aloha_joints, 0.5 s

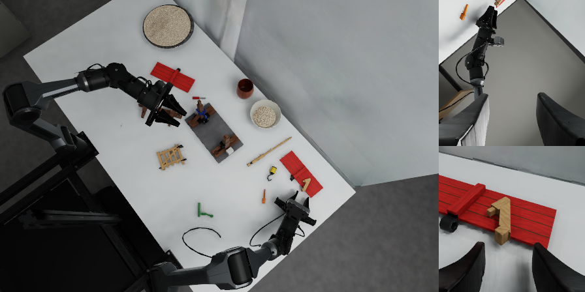R joints -25 139 -80 -63 -43 30, 558 -413 25, 87 27 -42, 32 -95 4, 40. L joints -11 92 -68 -80 55 -33, 360 48 295, 35 -89 -29, 74 7 67, 39. Camera 259 -277 1132, 16 20 -97, 77 -64 0
[-0.190, 1.609, -1.186, -1.400, 0.959, -0.576, 0.40, -0.440, 2.434, -1.404, -1.091, -0.742, 0.525, 0.40]

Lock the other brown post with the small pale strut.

[-0.190, 1.609, -1.186, -1.400, 0.959, -0.576, 0.39, -0.436, 2.426, -1.404, -1.092, -0.762, 0.540, 0.40]
